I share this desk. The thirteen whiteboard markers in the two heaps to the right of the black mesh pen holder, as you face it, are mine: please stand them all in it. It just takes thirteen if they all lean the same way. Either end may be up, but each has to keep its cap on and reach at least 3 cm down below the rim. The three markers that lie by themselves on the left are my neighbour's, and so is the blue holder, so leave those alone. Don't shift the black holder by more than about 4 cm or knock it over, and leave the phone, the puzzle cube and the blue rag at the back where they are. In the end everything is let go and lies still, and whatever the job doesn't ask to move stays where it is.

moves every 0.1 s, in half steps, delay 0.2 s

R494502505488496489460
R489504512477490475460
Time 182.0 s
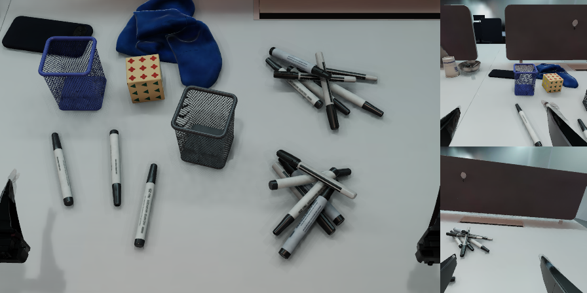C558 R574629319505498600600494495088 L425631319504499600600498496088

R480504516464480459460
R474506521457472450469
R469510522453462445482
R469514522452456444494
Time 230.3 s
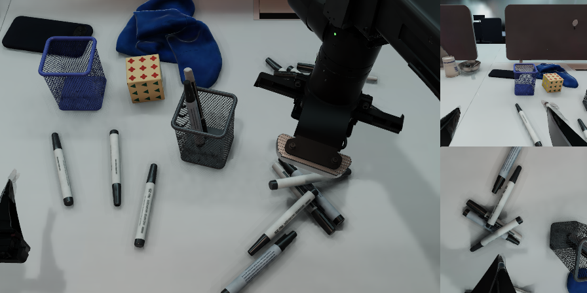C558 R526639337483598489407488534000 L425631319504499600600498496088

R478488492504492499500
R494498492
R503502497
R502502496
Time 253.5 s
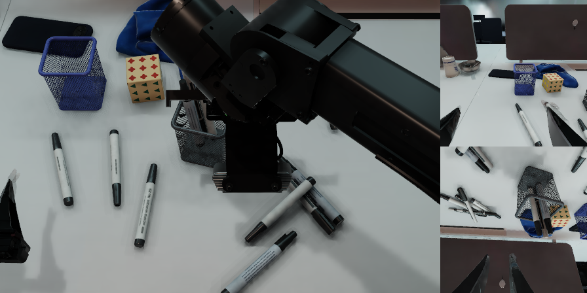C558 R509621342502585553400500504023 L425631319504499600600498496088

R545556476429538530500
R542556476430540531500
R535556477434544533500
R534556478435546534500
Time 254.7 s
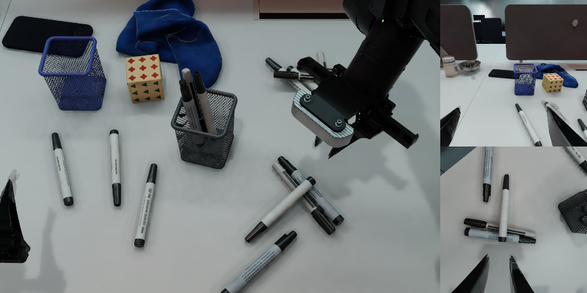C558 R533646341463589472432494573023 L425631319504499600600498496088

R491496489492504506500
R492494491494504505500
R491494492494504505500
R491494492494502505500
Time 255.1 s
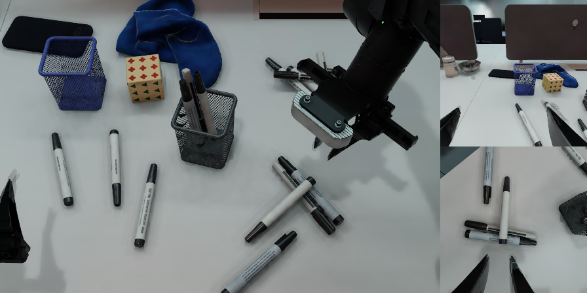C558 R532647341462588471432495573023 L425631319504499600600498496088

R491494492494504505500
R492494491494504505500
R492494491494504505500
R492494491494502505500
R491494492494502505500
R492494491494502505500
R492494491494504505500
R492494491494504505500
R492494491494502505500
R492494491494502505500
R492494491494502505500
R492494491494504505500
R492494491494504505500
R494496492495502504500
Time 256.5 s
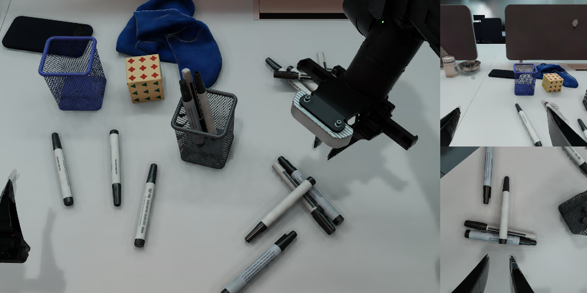C558 R532647341462588471432495573023 L425631319504499600600498496088

R494496492495502504500
R494496492495502504500
R494496492495502504500
R490522490495502507500
R484550487496504511500
R482566491502504512500
R481566495506504513500
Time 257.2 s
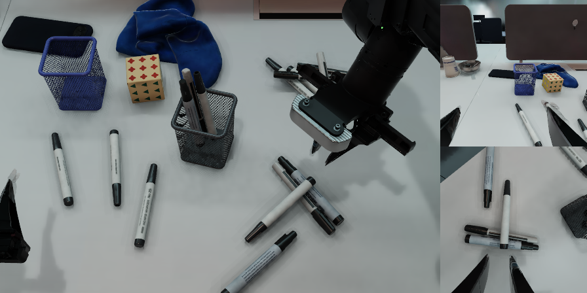C558 R531650339460586469433495574023 L425631319504499600600498496088

R480550498504504512500
R480538498503502507500
R479532496502502506500
R478532492
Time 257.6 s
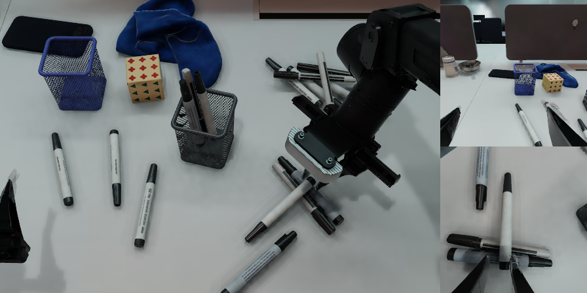C558 R529662337455584470434491575023 L425631319504499600600498496088

R486518496500502503476
R492506499500502503476
R494500499497502503487
R496500498497502503487
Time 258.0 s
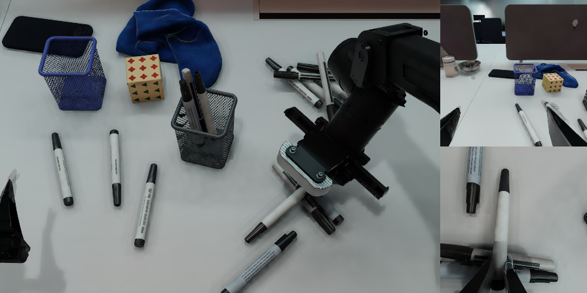C558 R527667336454584472434489574014 L425631319504499600600498496088

R496500498497502503487
R496500498
R496500498
R500468500
R504434502498500501490
R496410501512488493490
R487400500525476483490
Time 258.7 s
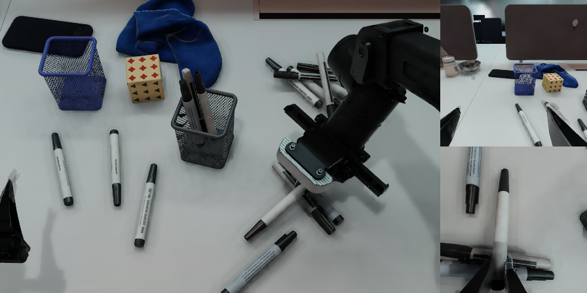C558 R527664336454584472434489574014 L425631319504499600600498496088

R476408499538462474490
R472418497544456469490
R473426501552456466490
R473428504555458466490
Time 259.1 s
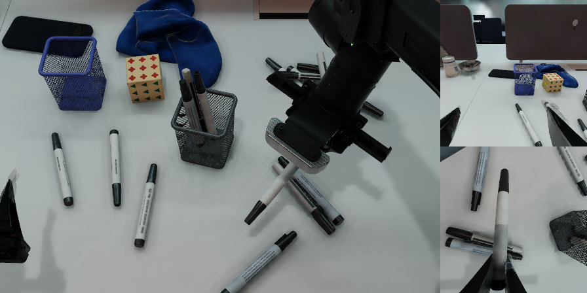C558 R523646338468593482421484559014 L425631319504499600600498496088

R469430507558460466490
R468430511560462467490
R466430515564466468490
R463430517569468470490
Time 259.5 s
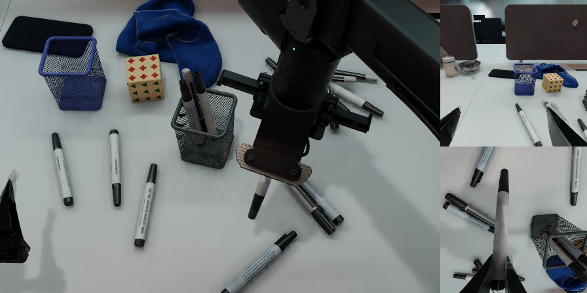C558 R516633337490599510405487529014 L425631319504499600600498496088

R461432519571472473490
R461434519569476475490
R470442520557484482490
R475450517547492488490
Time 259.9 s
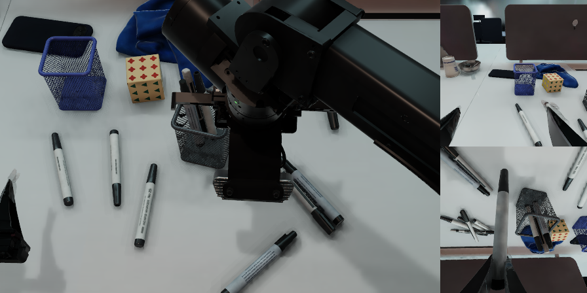C558 R507622338500587549400499503014 L425631319504499600600498496088

R489468514528498493490
R498482510515500496490
R503490507507500499490
R502490506506502501490
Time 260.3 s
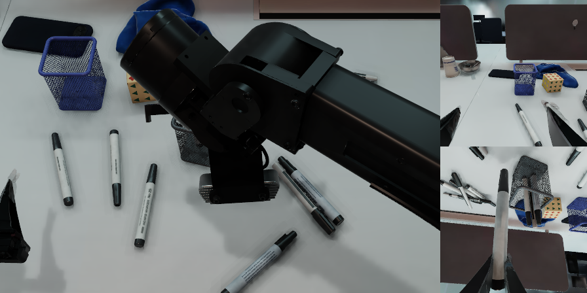C558 R503616339502574567400506497014 L425631319504499600600498496088

R502488506
R502490506
R502490506
R502490506
R502490506
R502492506
R504492505
R501492504
R501494504
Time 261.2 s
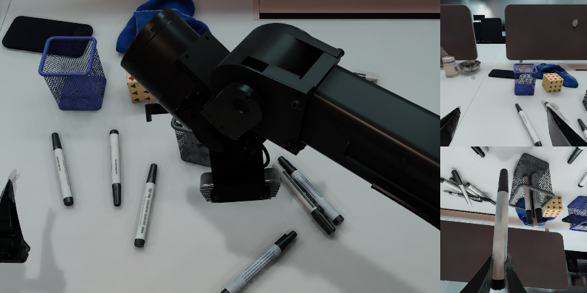C558 R503615339502573568400506496014 L425631319504499600600498496088

R501494504
R503494503
R503494503
R501494504
R501494504
R503494503
R503494503
R501494504
R501494504
R503494503
R503494503
R501494504
R483496529
R466498556502500499490
R457504568
R459508567
R466504556
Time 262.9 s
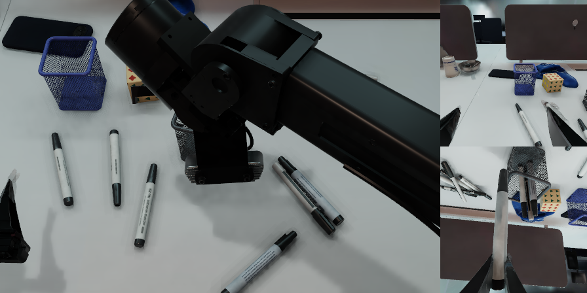C558 R498615346502573569400505497014 L425631319504499600600498496088

R469504548
R476512540
R481518536
R488534520
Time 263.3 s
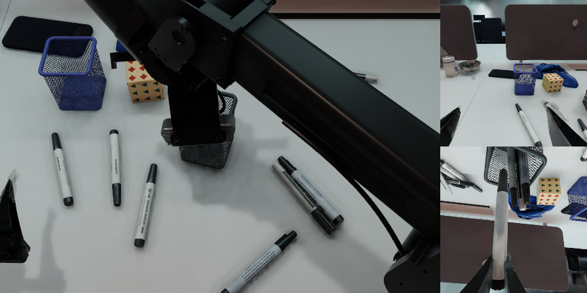C558 R492616357502573569400506497014 L425631319504499600600498496088

R495544509
R494548505
R495544507
R495544507504500505490
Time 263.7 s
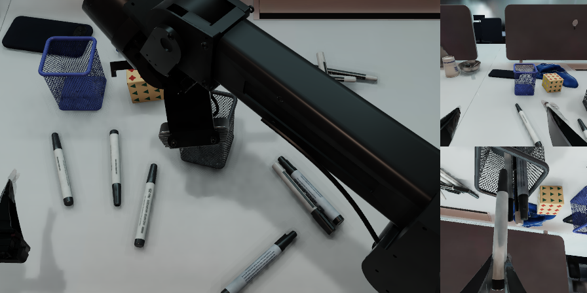C558 R490625360504574567400509497014 L425631319504499600600498496088

R493546508
R493544508504500505490
R495540507505500503490
R495516507505500503490
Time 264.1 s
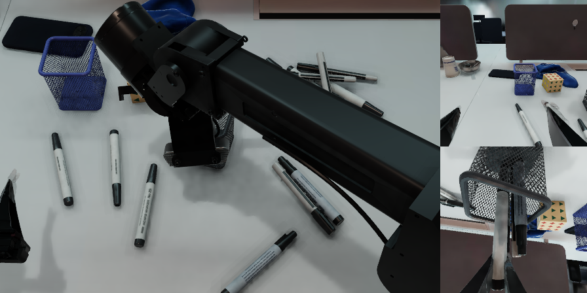C558 R490636361505575566400509497014 L425631319504499600600498496088

R497496505505500503490
R497488505
R500490503
R500490503
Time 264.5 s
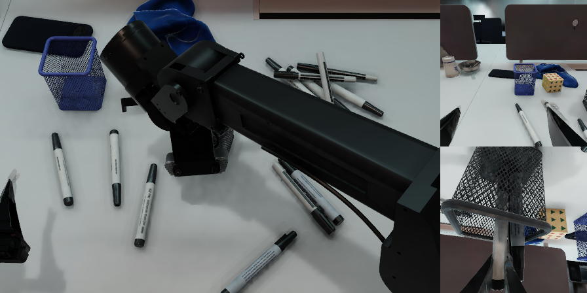C558 R490641361504574567400508497014 L425631319504499600600498496088

R500490503
R500490503
R500490503
R500490503
R500490503
R500492503
R501494502
hold
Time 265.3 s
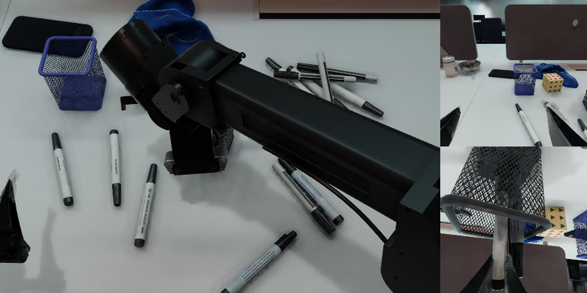C558 R490640361503574568400507497014 L425631319504499600600498496088

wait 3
R501500502500500500514
R500500500500500500509
R500500500500500500506
hold
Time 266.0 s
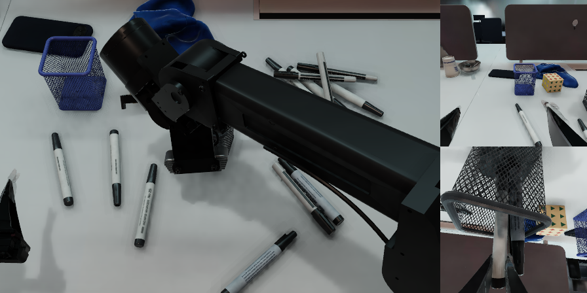C558 R490640361503573568400507497019 L425631319504499600600498496088

hold
hold
R499468496
R499434493
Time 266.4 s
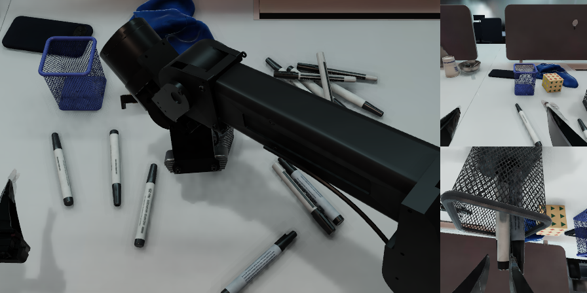C558 R490640361503573568400507497023 L425631319504499600600498496088

R510424456490502503509
R523440417477504503509
R545480399455508511506
R562510401440514521500
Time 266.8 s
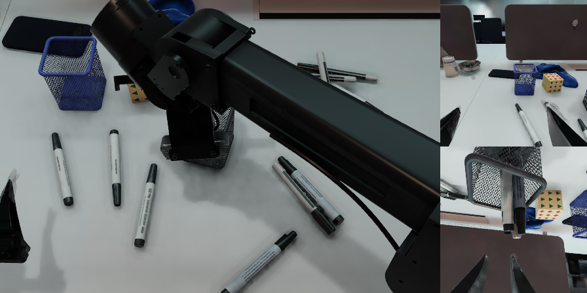C558 R491627358503574567400506498028 L425631319504499600600498496088

R572534411431522523500
R571542416428528522500
R561550420428530525500
R554552423429534527500
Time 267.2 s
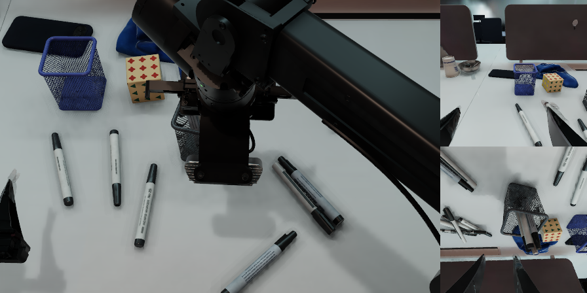C558 R503626342498592538400495508031 L425631319504499600600498496088

R544558433430538528500
R539564440433540529500
R530568448434542530500
R524568457436544532500
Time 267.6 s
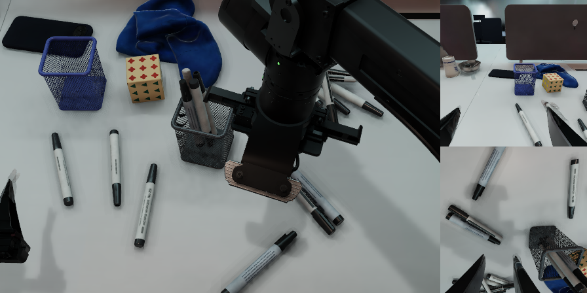C558 R515636331488599498407489534031 L425631319504499600600498496088

R518568462440546531500
R515566465440546528500
R509552472450538525500
R504536479461530521500
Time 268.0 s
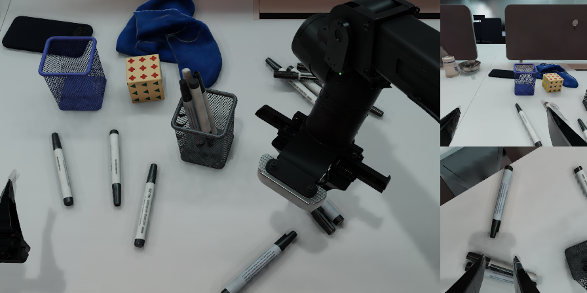C558 R523650324467589470422492562031 L425631319504499600600498496088

R496516485476516515500
R491504489486508509500
R488498492491504505500
R490498490491504505500
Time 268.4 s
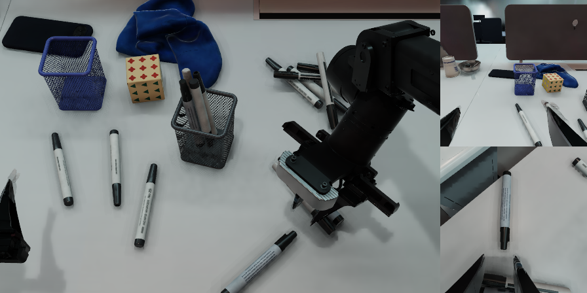C558 R525657322454580461433498574031 L425631319504499600600498496088

R491496492491504505500
R491496492491504505500
R491496492491504505500
R491496492491504505500
R491496492491504505500
R491496492491504505500
R494498492493502503500
R498500494
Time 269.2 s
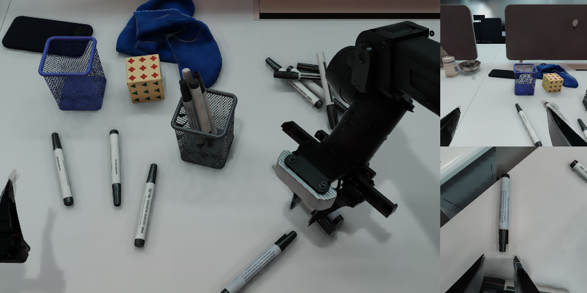C558 R525656322453579460434498575031 L425631319504499600600498496088

hold
hold
R491526492499500498500
R484554487
R481560487502498499500
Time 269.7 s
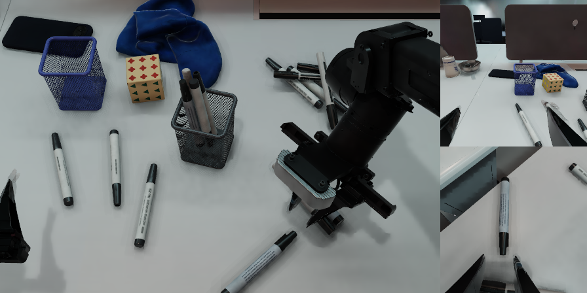C558 R524657321452578459434499575031 L425631319504499600600498496088

R484550493
R484540493
R484540490
R489524493500500500469
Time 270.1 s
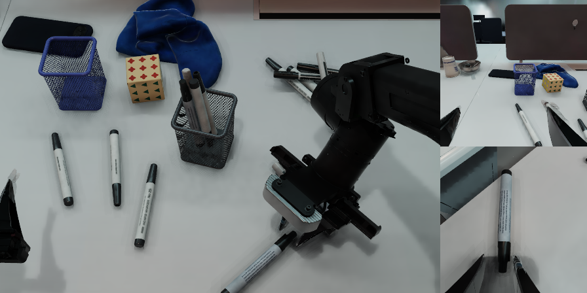C558 R521666318453578458433500574031 L425631319504499600600498496088

R494510499500500500469
R498502501502502499482
R500502503502500499488
R500502503502500499488
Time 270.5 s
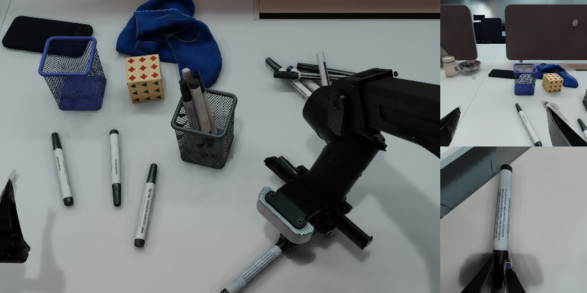C558 R520670317453578458433500574012 L425631319504499600600498496088

R500502503502500499488
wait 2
R504472505
R509442508
R506418513513488494490
R501410517527478489490
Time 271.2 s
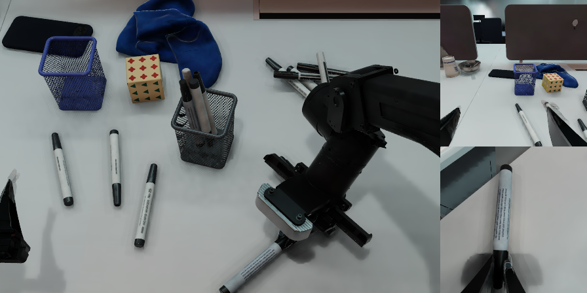C558 R519667318453578458434500575012 L425631319504499600600498496088

R496414521542466482490
R491420520548460477490
R487428526554458474490
R488432530555460473490
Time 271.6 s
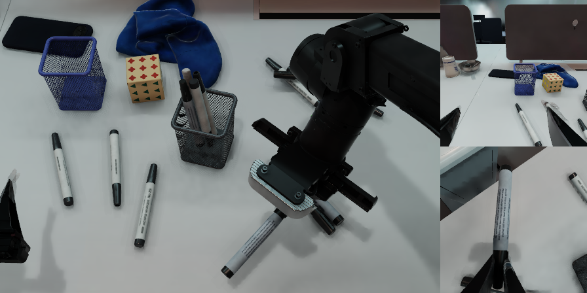C558 R518651322464588469423491563012 L425631319504499600600498496088

R489434534558462473490
R488432536561462474490
R485432538564464474490
R484432541565466473490
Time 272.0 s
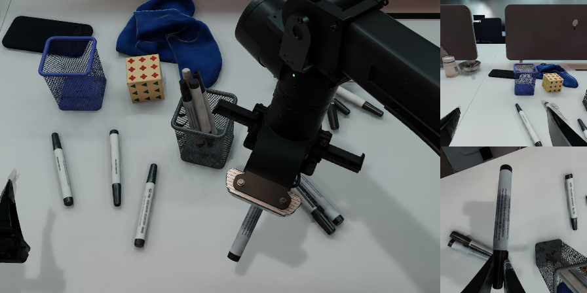C558 R513638327483599496408486537012 L425631319504499600600498496088

R482432548568470473490
R479428550569472475490
R478428552571478476490
R479428550569482477490
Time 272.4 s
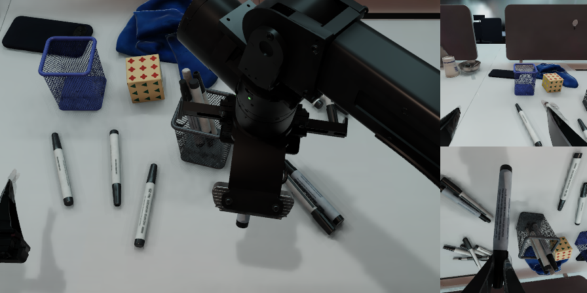C558 R508627332496595531401493510012 L425631319504499600600498496088

R483440542556490483490
R488450536544494488490
R496466524528498493490
R503476513516500495490
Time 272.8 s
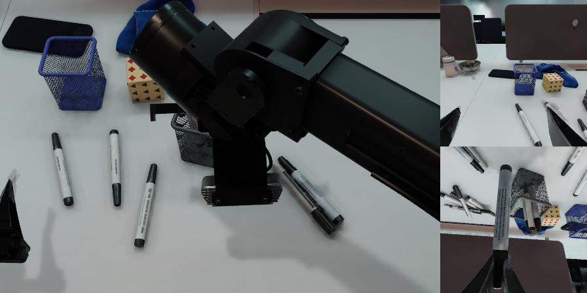C558 R503617338501578562400503497012 L425631319504499600600498496088

R505484509509502498490
R506486508507502499490
R506486508507502499490
R506486508507502499490
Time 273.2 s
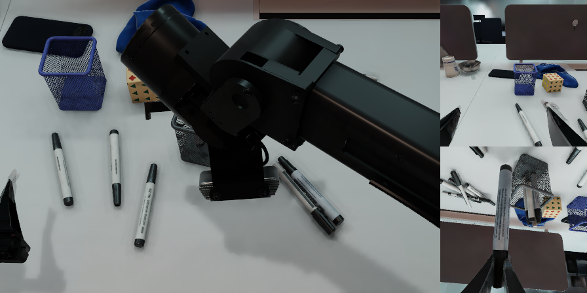C558 R502615340502574567400506496012 L425631319504499600600498496088

R506486508507502499490
R506486508507502499490
R506486508507502499490
R503490507507502499490
R501496504
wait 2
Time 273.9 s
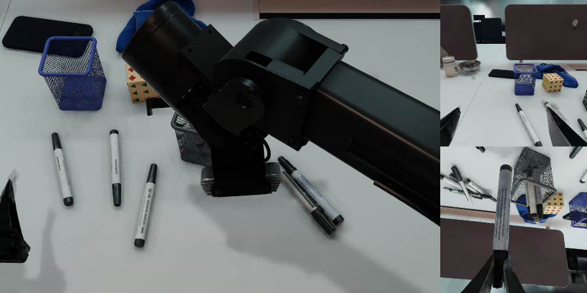C558 R503614341502572569400506497012 L425631319504499600600498496088

hold
hold
hold
hold
hold
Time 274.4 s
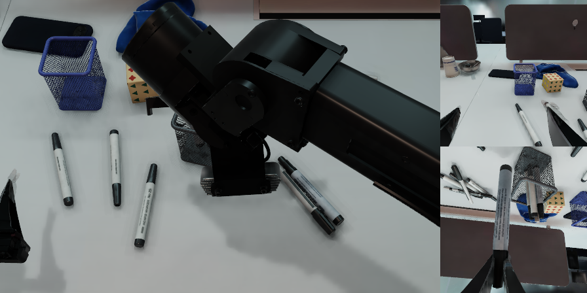C558 R503614341502572570400506497012 L425631319504499600600498496088

R473502517499500498490
R447506536499500496490
R434514546
R440518546498500494490
R454512545
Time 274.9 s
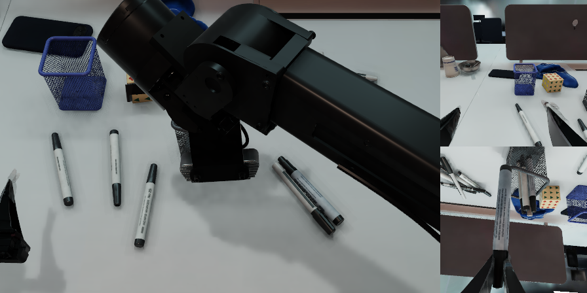C558 R496614345502571570400506497012 L425631319504499600600498496088

R468510544502500499490
R479516540
R482520541
R488538523496500495490
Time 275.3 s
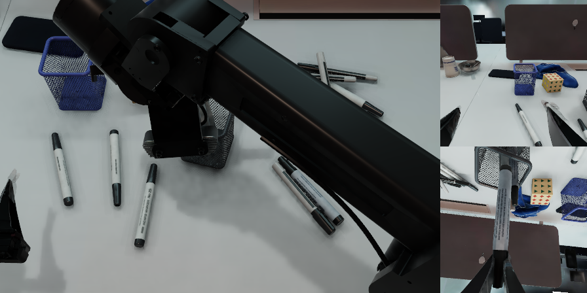C558 R487615354503570571400507497012 L425631319504499600600498496088

R498552507492498493490
R497560503495498497490
R498560504
R495552507
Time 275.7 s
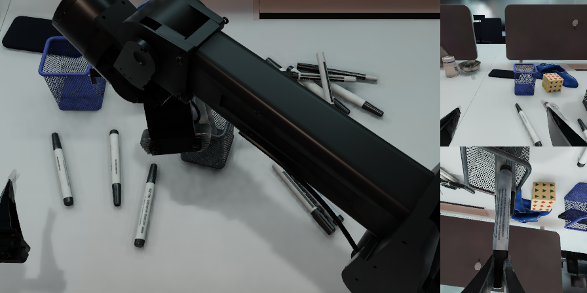C558 R485624358506572569401511497012 L425631319504499600600498496088

R492552506
R494552505
R495548504
R495524504
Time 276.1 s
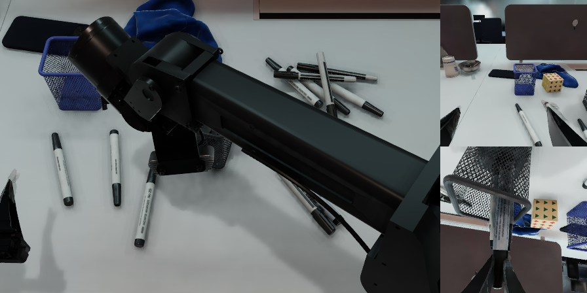C558 R486636358506572569401512497012 L425631319504499600600498496088

R495504504
R497496503
hold
hold
